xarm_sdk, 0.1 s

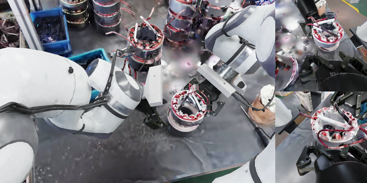R 354 -349 48, -27 63 -73, 91 41 2, 88. L 356 -245 75, -23 -66 -72, -95 32 0, 88. Camera 6 2 884, 49 -19 -85, -29 -96 4
right.set_servo_cartesian([354.4, -349.3, 47.8, 178.5, -42.8, 115.2])
right.set_gripper_position(850)
left.set_servo_cartesian([356.1, -244.9, 75.4, -179.9, -44.3, -109.0])
left.set_gripper_position(846)

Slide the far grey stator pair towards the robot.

right.set_servo_cartesian([349.7, -349.9, 45.7, 180.0, -44.0, 115.6])
right.set_gripper_position(846)
left.set_servo_cartesian([356.1, -245.0, 75.4, -179.8, -44.3, -109.0])
left.set_gripper_position(850)
